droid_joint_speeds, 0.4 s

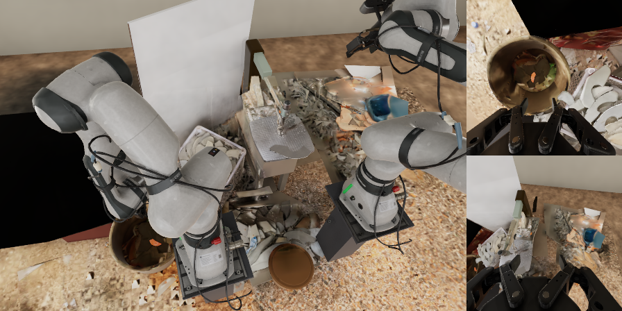R joints -1 -64 -10 -164 -6 128 -6, 350 -359 390, 48 1 -88, 0 -100 -1, 89. L joints 41 42 -1 -154 2 192 -26, 247 494 -125, -4 -7 -100, 89 -45 -1, 60. Camera -361 316 990, 56 -18 -81, -29 -96 1

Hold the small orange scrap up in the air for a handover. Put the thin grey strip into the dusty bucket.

[0.00, 0.04, 0.00, -0.01, 0.00, 0.04, 0.00, 0.00, -0.68, -0.36, -0.09, 0.07, -0.36, -0.39, -0.51, 0.12]
